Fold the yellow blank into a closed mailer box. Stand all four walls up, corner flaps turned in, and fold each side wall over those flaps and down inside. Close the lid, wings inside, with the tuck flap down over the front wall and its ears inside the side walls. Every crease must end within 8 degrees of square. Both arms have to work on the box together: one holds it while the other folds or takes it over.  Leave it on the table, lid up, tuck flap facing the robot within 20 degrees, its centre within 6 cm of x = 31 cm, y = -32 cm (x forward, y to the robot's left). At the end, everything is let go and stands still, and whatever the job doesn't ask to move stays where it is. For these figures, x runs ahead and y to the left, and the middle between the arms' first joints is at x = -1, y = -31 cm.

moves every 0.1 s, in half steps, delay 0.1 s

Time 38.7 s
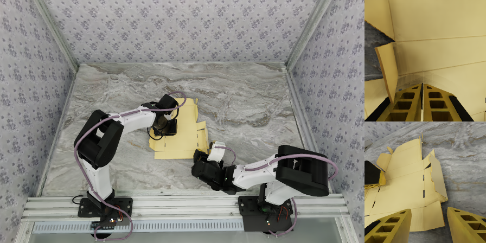C559 R524727350483549585594535499045 L490733374525595519597475495000

R498520494 L502522496
R505506496502502506500 L502522496
R512508496 L502522496
R508512494499502486485 L501520494
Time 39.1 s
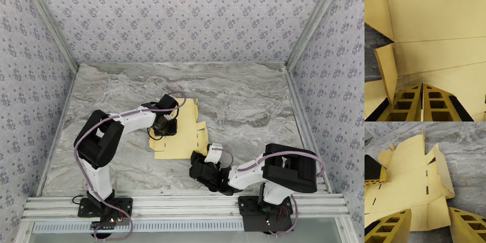C559 R521729350481548585593537500045 L490733374525595520597475494000

R502514493499500470485 L499518496
R498516494499500457480 L498514497
R496512498501500450488 L499508498
R504516499502502445484 L499506498
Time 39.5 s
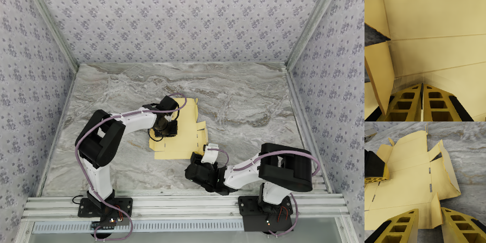C559 R518729349484551585596528501020 L490735374525595519597475494000

R513520497502502442490 L499506498
R516518498502500445492 L499506498
R513518494501498450500 L498506497
R513516494499498463491 L498504497
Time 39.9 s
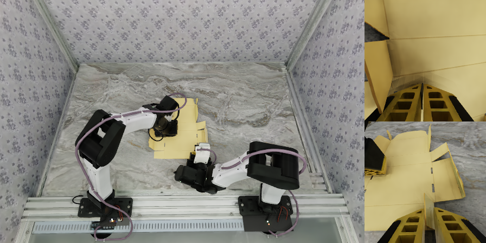C559 R517730350495551586599510500007 L491735374526595520597475494000

R509516493497498474494 L496504495
R504514492493498485500 L496504495
R504514492493498488500 L496504495
R504514492494498489500 L496504495
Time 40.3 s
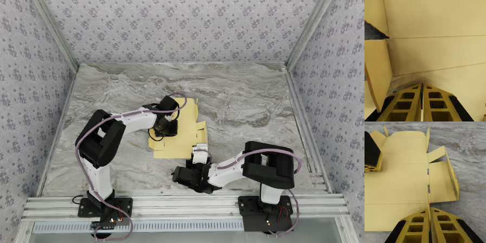C559 R518731350500550587600501500001 L491735374526595520597475494000

R505512493487498490500 L496504495
R508510494481498492500 L496504495
R506508495469498494500 L496504495
R508508497463498496500 L496504495
